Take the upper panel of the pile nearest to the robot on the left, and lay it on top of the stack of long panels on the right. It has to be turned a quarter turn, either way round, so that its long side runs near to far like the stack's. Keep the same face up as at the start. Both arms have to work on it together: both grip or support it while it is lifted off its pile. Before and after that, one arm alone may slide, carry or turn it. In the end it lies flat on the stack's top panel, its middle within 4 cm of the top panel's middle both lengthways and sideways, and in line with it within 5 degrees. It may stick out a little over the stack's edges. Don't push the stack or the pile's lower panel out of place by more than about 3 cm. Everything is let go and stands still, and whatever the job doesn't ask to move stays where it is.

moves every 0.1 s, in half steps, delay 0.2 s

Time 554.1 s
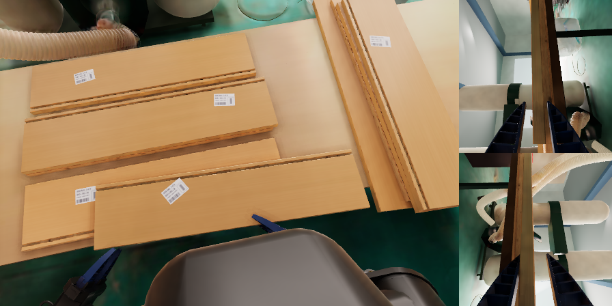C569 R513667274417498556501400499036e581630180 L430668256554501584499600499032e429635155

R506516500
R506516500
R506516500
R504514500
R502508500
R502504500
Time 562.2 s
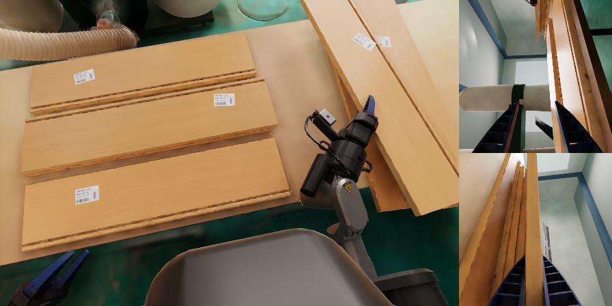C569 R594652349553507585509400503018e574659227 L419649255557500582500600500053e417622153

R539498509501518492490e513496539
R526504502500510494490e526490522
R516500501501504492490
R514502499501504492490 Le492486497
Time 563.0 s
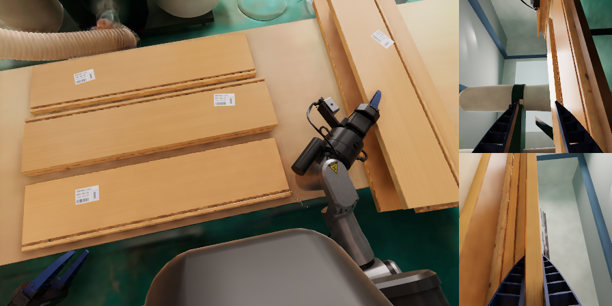C569 R598654353561505579508400500018e575658236 L419649255557500582500600500053e416621153

R514498495498504494490
R514498495498504494490
R512498495
R510498495
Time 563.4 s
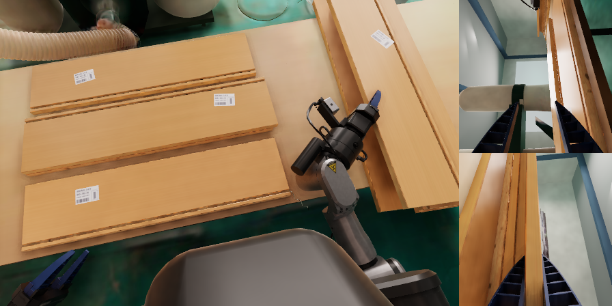C569 R598654353561505579507400501018e577658237 L419649255557500582500600500053e416621153

R508498497
R504498498
R504498498
R502498500
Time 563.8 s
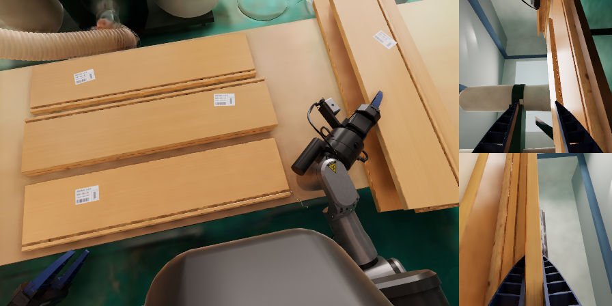C569 R599654353562504579505400501018e577658237 L419649255557500582500600500053e416620153

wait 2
R500498500500500500533
R500498500500500500533
R500502500500500502525
R498506500500500504505
R496512500
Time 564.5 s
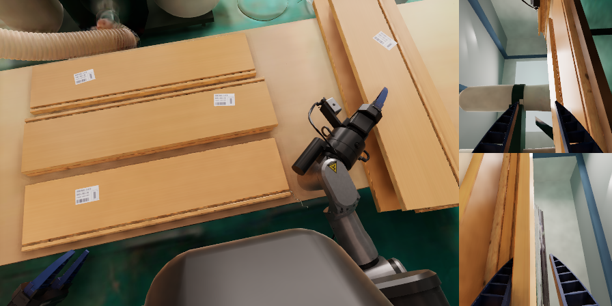C569 R600652353562502578504400500049e577658237 L419649255557500582500600500053e416620153

R498510500
R498508500
R496508498
R492508497
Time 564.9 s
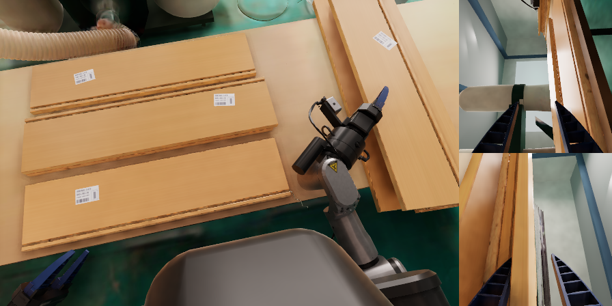C569 R600653353562503578505400500050e577658237 L419649255557500582500600500053e416620153

R468504506
R445504512
R430502523e477502538
R432502527e481498547
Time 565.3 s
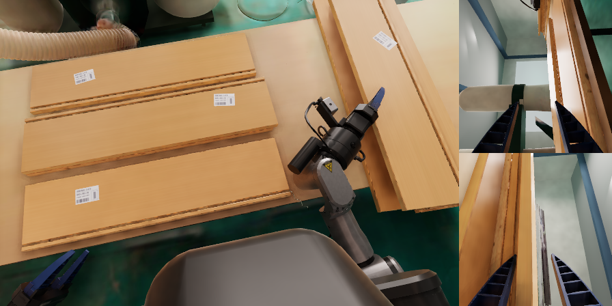C569 R595653353563504578505400500050e574658239 L419649255557500582500600500053e416620153

R454484529500496498495
R478476524500498500495
R503482516500500500492
R515486511502500500495e521490518
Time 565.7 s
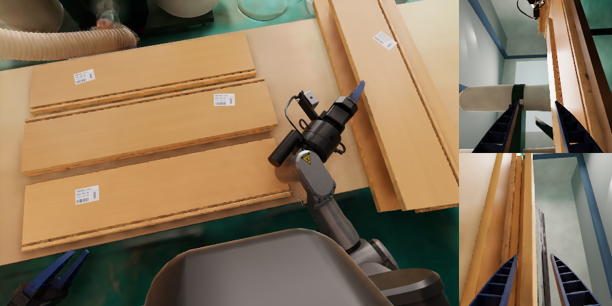C569 R585651358562504579505400501045e572658246 L419649255557500582500600500053e416620153

R531494508e533488508
R540496507
R552498506
R566500503
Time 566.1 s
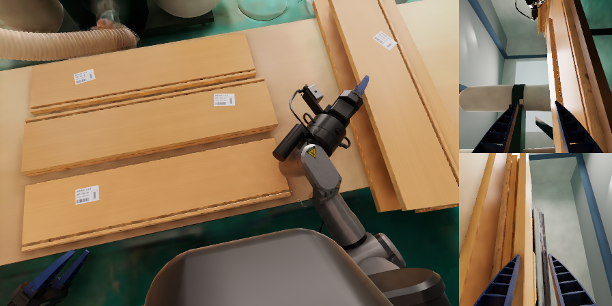C569 R589650361561504579506400500041e575656248 L419649255557500582500600500053e416620153

R556498500
R544500499
R526500498
R516500497
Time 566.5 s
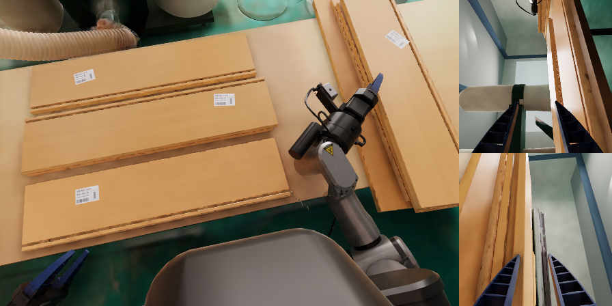C569 R598649362561504579506400500041e580655247 L419649255557500582500600500053e416620153

R508502497
R506502496
R506502496
R506502498
R506500498
R506500498
R504500498
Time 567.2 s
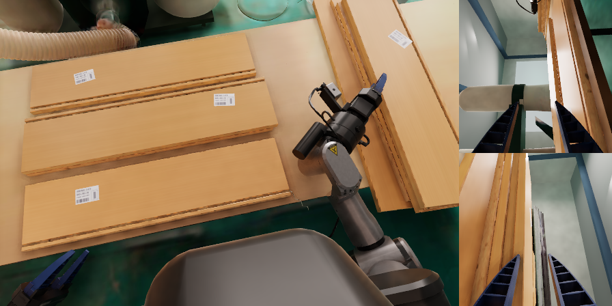C569 R600649362561503579506400500041e581655247 L419649255557500582500600500053e416620153

hold
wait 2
R491490487498500500505
R480478474498500500505
R459462459502498502512
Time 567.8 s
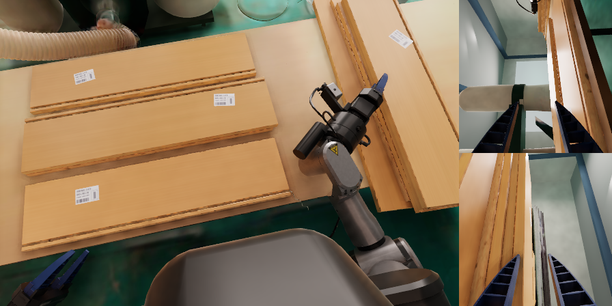C569 R600649360562504578505400501042e581655246 L419649255557500582500600500053e416620153

R444456448502496502510
R449462456502496502511
R458472467502496502506
R473486484
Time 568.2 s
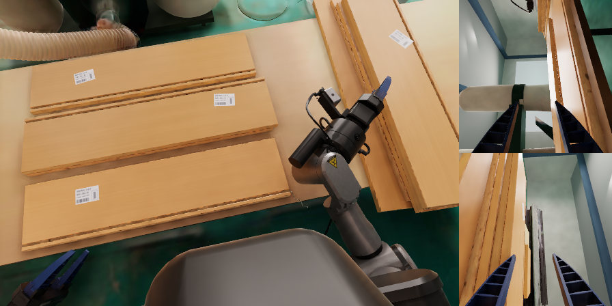C569 R594641351563504578504400501057e580656243 L419649255557500582500600500053e416620153

R482496499
R490500501
R490500503
R490500503
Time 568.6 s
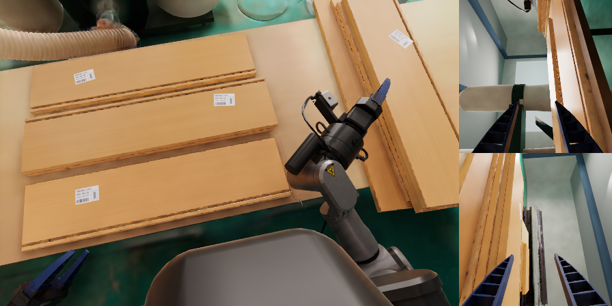C569 R592639348562504578505400501059e579657241 L419649255557500582500600500053e416620153

R490500503
R492500501
R494498502
hold
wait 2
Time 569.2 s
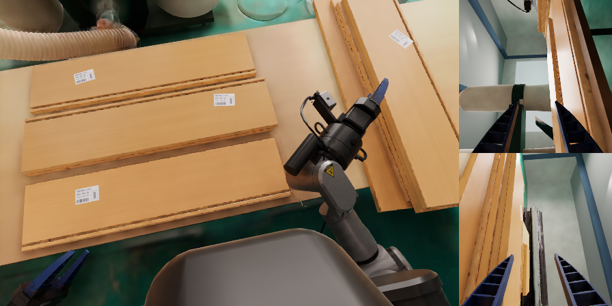C569 R591639348562504579505400501059e579657241 L419649255557500582500600500053e416620153

hold
hold
hold
hold
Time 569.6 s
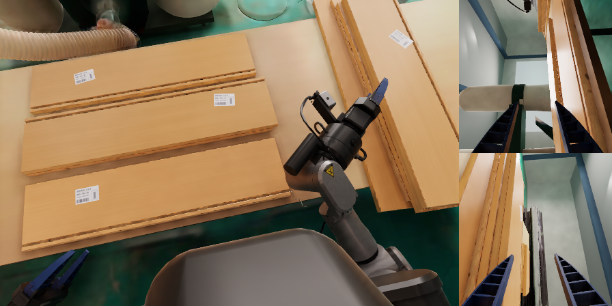C569 R590639349562504579505400501059e579657241 L419649255557500582500600500053e416620153

hold
hold
hold
hold
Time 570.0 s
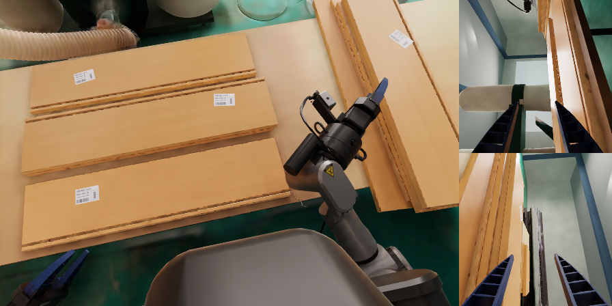C569 R590639349562504579505400501059e579657241 L419649255557500582500600500053e416620153

hold
hold
hold
hold
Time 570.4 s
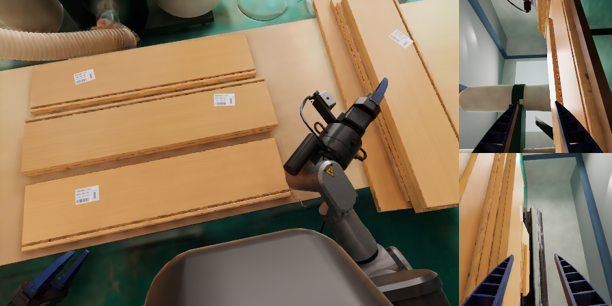C569 R590639349562504579505400501059e579657241 L419649255557500582500600500053e416620153

done
